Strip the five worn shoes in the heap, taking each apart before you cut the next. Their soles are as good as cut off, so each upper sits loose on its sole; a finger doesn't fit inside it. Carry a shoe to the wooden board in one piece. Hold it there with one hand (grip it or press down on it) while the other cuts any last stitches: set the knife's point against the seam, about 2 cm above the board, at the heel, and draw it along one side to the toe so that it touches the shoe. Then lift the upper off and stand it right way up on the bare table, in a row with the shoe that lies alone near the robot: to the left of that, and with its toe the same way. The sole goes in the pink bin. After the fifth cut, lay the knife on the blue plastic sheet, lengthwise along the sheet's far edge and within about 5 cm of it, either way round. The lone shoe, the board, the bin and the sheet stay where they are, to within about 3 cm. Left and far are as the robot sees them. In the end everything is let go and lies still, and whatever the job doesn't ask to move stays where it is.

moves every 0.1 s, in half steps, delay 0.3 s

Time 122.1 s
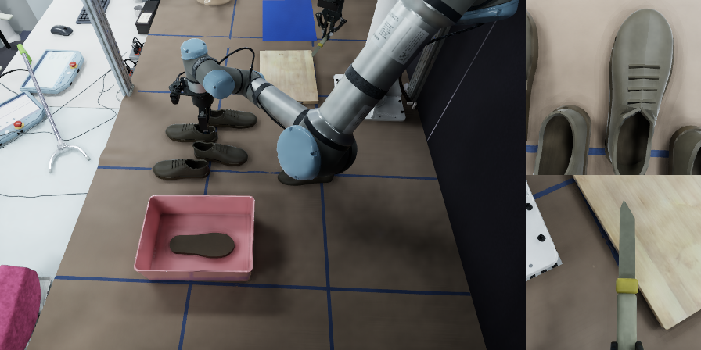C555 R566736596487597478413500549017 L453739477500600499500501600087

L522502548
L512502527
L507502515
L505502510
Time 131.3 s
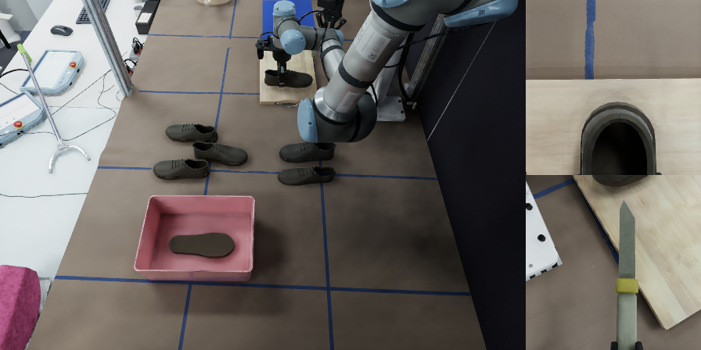C555 R566736596487597478413500549017 L517750541500600500499500600062

hold
L498510498
L498518498
L498520498
L498522498
L500522498
L500520500
L502518498
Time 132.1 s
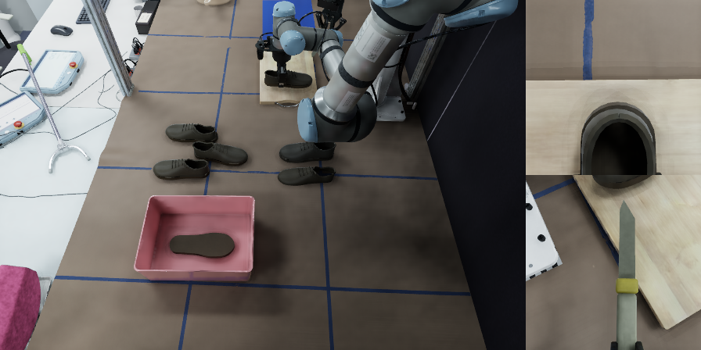C555 R566736596487597478413500549017 L516752541500600500499500600062

L502512498
L502508498
L502506498500500500514
L500504498500500500512
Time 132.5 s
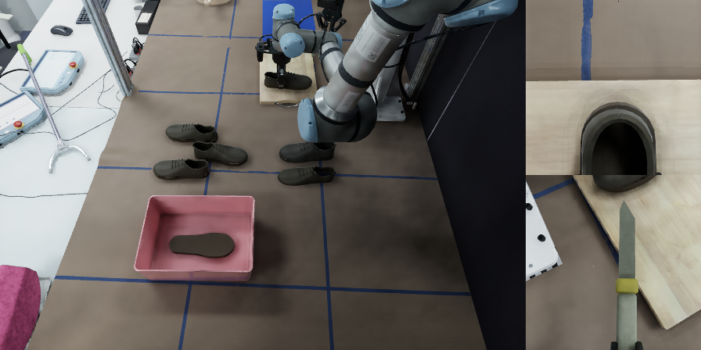C555 R566736596487597478413500549017 L516754541500600500500500600062

L500500498500500500512
L498494498500500500512
L496486498500500500512
L494478497
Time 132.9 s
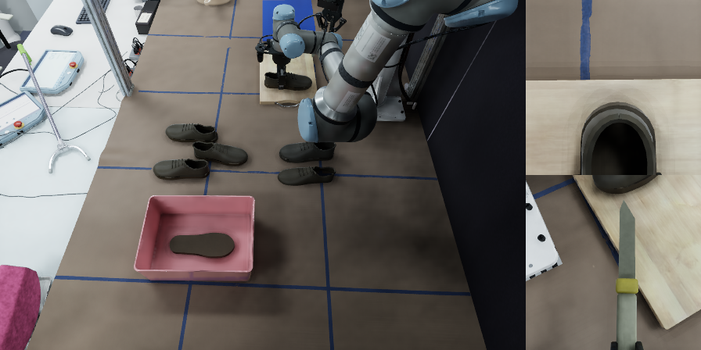C555 R566736596487597478413500549017 L517754541500600500500500600062

L492472499
L490468497
L488466499
L488464499
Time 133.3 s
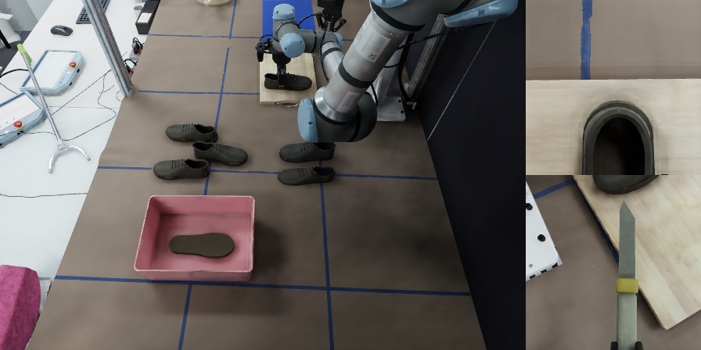C555 R566736596487597478413500549017 L516753541500600500500500600074

L490472501
L492480503
L494486503
L496492502
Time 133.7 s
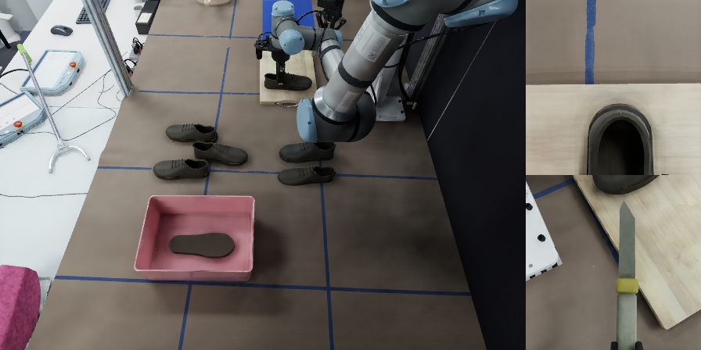C555 R566736596487597478413500549017 L515749540500600500499500600074

L496494502500500500460
L496496502500500500460
L498496500500500500460
hold
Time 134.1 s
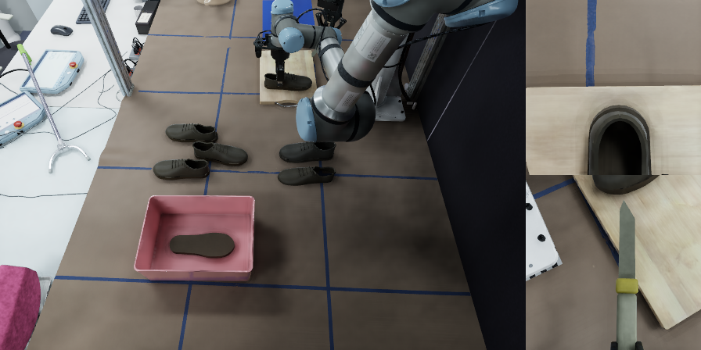C555 R566736596487597478413500549017 L515748540500600500499500600074

L500498500500500500460
L500500500500500500460
L500500500500500500460
L500500500500500500460
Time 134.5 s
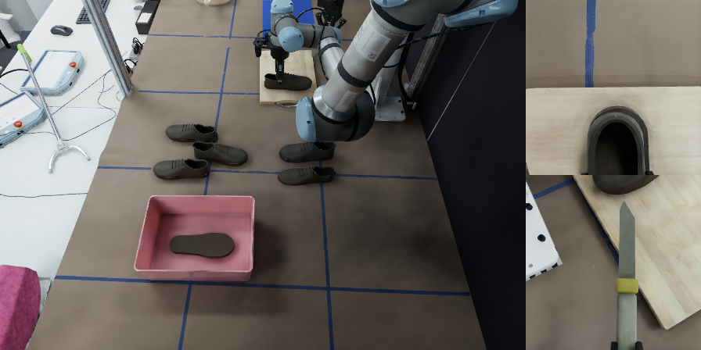C555 R566736596487597478413500549017 L515748541500600500500500600048

R486510497 L500500500500500500460
R445534487
R385562474
R318578458
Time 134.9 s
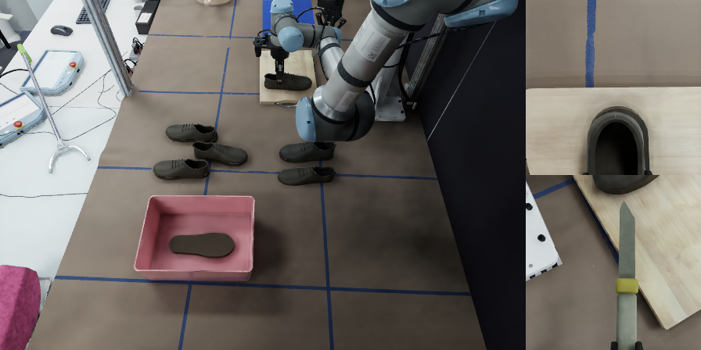C555 R566736596487597478413500550017 L515748540500600500499500600048

R260576449
R297556458
R290536461
R327518471
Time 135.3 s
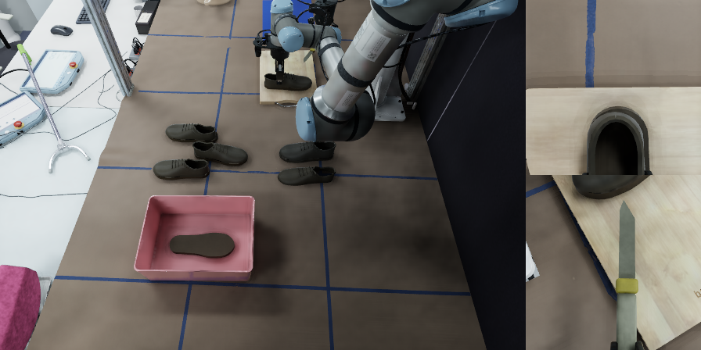C555 R552744593487597478413500550017 L515748540500600500499500600048

R374508479
R419502487
R455500494
R478500498
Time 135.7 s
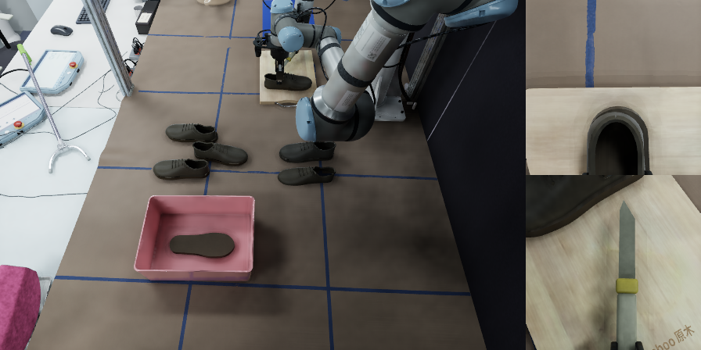C555 R528749588487597478413500549017 L515748540500600500499500600048

R490500499
R496500500
hold
hold
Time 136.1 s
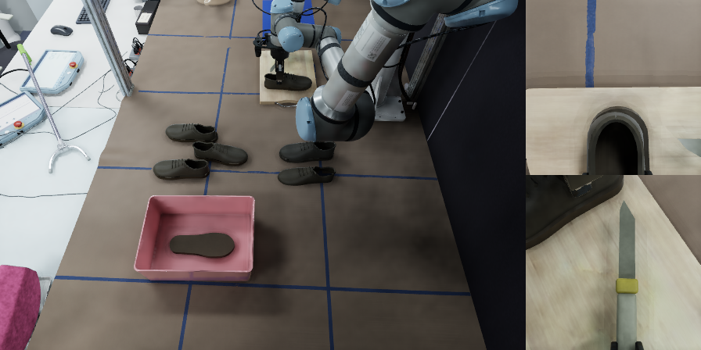C555 R523749588487597478413500549017 L515748540500600500499500600048

hold
hold
hold
hold
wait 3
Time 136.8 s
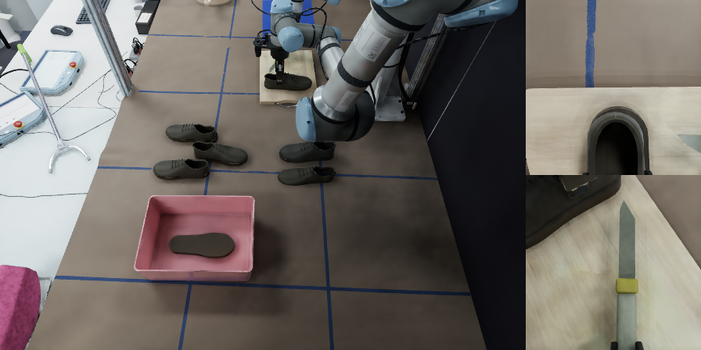C555 R522749588487597478413500549017 L515748540500600500499500600048

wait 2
R495500488
R490500477
R487500465
R484502459
R482502457
R484502459
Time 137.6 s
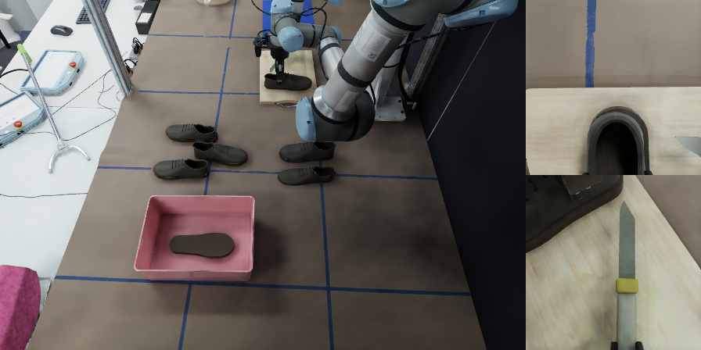C555 R522748586487597477413500549017 L515748540500600500499500600048

R490502461
R495502462
R510502477
R523502488
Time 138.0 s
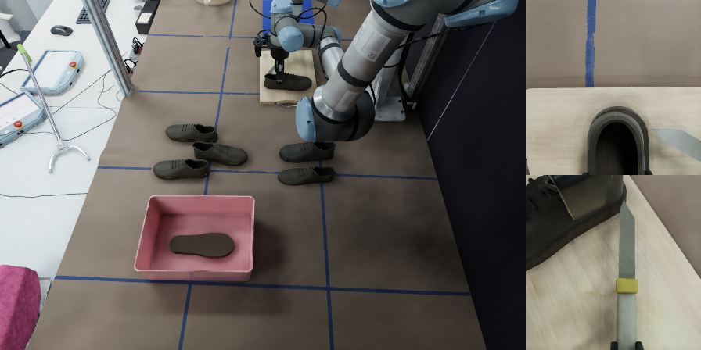C555 R520748581487597477413500549017 L515748540500600500499500600048

R530502499
R538500503
R545500504
R544500502
